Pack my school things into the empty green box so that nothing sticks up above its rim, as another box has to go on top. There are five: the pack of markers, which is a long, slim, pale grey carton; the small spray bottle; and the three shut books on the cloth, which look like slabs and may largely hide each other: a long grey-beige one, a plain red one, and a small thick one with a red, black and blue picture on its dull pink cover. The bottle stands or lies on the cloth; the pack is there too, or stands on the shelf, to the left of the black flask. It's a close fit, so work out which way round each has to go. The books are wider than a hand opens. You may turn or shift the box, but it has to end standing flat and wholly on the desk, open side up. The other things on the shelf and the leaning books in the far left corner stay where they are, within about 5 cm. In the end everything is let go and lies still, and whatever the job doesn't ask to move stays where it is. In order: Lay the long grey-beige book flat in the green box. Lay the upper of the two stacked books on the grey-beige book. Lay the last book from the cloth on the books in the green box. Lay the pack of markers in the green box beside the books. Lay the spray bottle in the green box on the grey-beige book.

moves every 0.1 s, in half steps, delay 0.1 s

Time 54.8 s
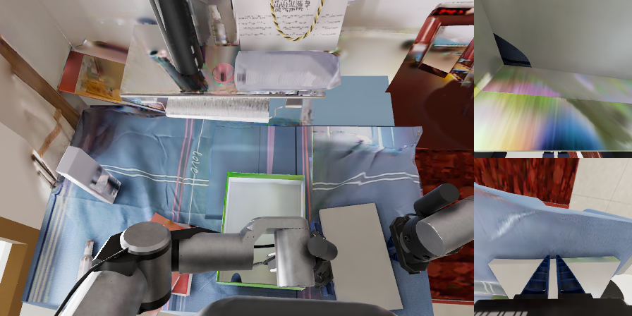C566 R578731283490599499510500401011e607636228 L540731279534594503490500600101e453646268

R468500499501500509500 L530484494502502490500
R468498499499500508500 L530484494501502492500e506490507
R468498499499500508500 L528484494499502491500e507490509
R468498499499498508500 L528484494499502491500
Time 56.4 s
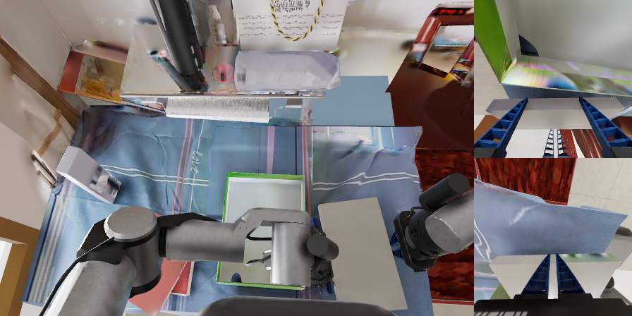C566 R575715283489599498509499400011e610630228 L538716279533594503490500600101e448639274

R419444516502502507500 L474428522501506496500
R388468524502504507500 L444456530502508501500
R372484528502504507500 L428472537503510503500
R358490529503502510500 L417482539502510507500
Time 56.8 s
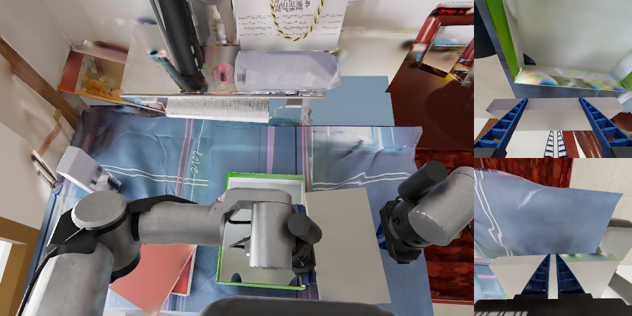C566 R562706286490600499504499400011e607632235 L525707284528596502495500600101e438633279

R358492529503504508500 L419484540502512507500
R358494529502506507500 L419486540502512507500e439482496
R358492529502504507500 L419486540502510507500e442486491
R366492526502504507500e425508568 L428486532500508504500
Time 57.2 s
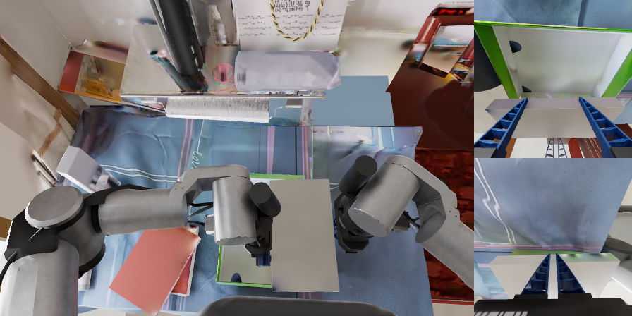C566 R539706292490600500497500400011e593640247 L502707293516599500502499600101e425627279

R374492523502504507500e432498562 L435488529499510502500
R403490519502500507500 L466488521501508498500
R427488513503498510500 L489490513501504496500
R451490505501498509500 L514488503500502494500
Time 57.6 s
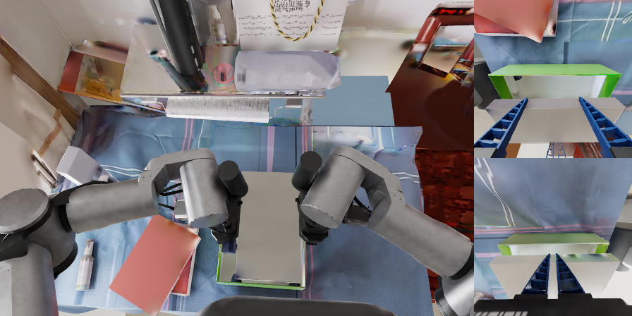C566 R523707296491600500493500400011e581641257 L485707299509600500507500600101e416624277

R463492501501496509500e492494510 L525490497499502491500
R468492501502496507500e497494507 L531488497499502491500
R470490501503498510500 L533488498501502492500
R470490501503498510500 L533488498502502490500
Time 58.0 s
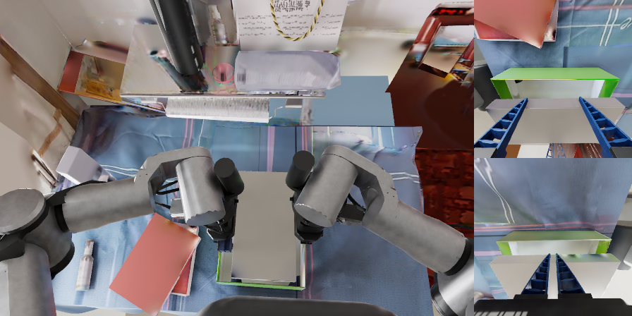C566 R521707297492600500493500400011e580640258 L483707299508600499507501600101e416623277

R470490499501498509500 L533488498502504490500
R470490499501498509500 L533488498502504490500
R470490499501498509500 L533488498502502490500
R470502499501498509500 L533500498502504490500
R468514499501500509500 L535510498502506490500
R467542496501500509500 L536540496500504489500
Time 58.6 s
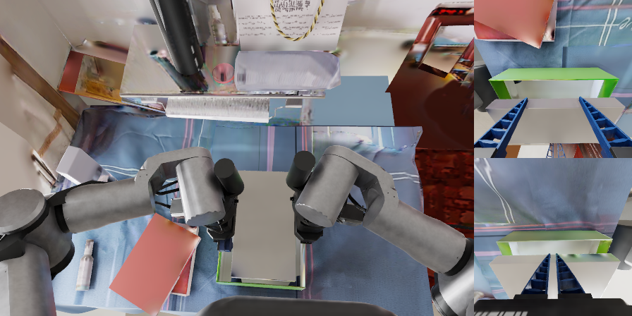C566 R521708297491600501492500400011e580641258 L483708299508600499507500600101e416624277

R467564496501498509500 L537562493500504489500
R466574494501498509500 L536572490499502491500
R465572495501498509500 L538570491499502491500
R465554495501498509500 L540554492500502489500
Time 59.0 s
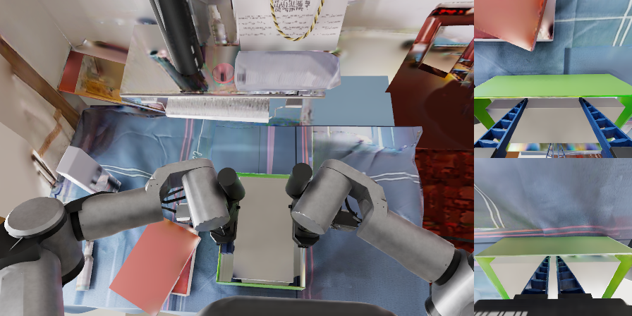C566 R521722297491600502492501400011e578645255 L483722300508600499508500600101e418630275

R465538495501498509500 L540536492500504489500e518534486
R477518498500498506500 L526516495500502494500
R493504497499500502500 L512502496499500497500
R499490497 L505498498
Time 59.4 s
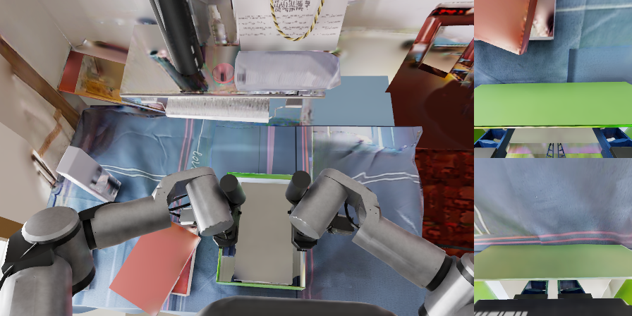C566 R521730296491600501492500400011e576647254 L483730299508600499508500600101e421635273

R505480498498500499500 L501500498500500500500
R504456500 L507500498
R502438505 L514500497
R500432506 L527500497
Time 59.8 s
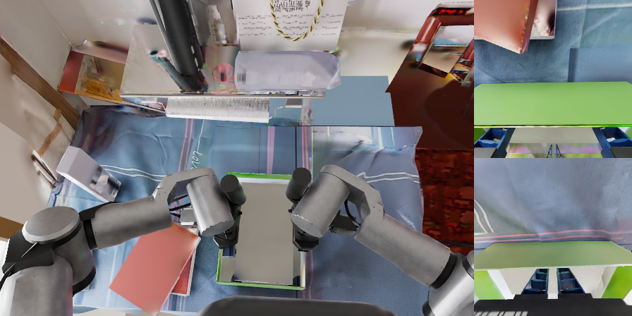C566 R521724295492600500492499400011e577645254 L484730299508600499508500600101e421635273

R500434504 L537500497
R500450504 L533498498
R500468506 L524498498
R501486503 L513498499
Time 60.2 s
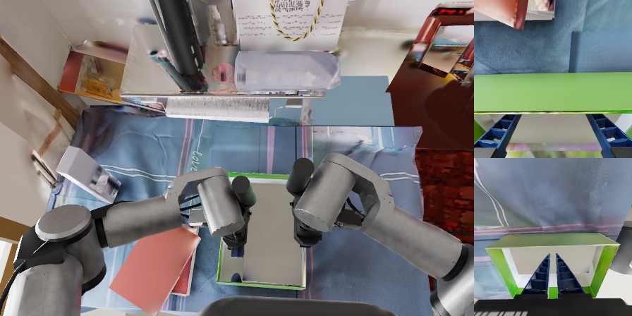C566 R521712296491600500492499400011e580642257 L489730299508600499508500600101e425636274

R501494503 L511498500
L507498498
L507498498
L507498498
L506498500
L506500500
L504500500
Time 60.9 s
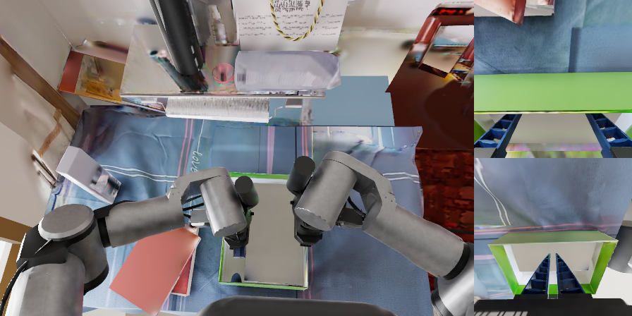C566 R521711296491600500492500400011e580642257 L490730299508600499508500600101e426636274

hold
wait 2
R500496500 L497484501
R500490500 L494468500
R497488501 L490422503
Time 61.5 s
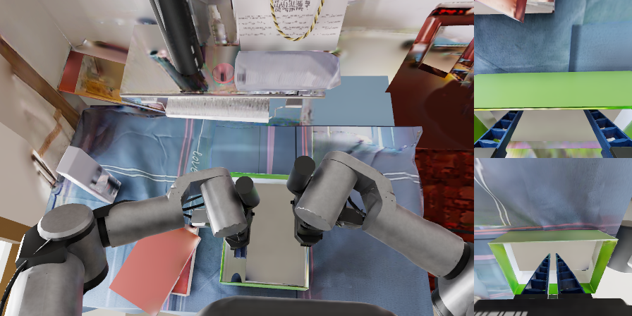C566 R521711296491600500492499400011e580641257 L490728298509600499509500600101e425635274

R496486500 L490386505
R479488494501500503500e504486512 L458406503502506501500
R462492488502498507500e499488513 L425446495502510501500e426472480
R432498476502496511500 L385488486499512502500e405484457
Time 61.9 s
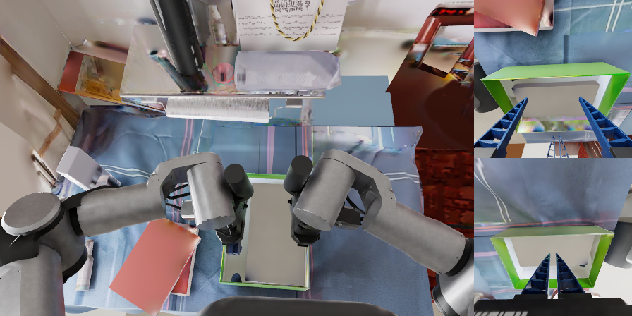C566 R518708295489599501491500400011e580640258 L486710298510599499512499599101e417627276

R406502466503498514500 L371508479499516502500
R392504459502498518500 L359518476499516504500
R390504456500498517500 L362516475497516501500
R392504457500498517500 L361516477497514501500
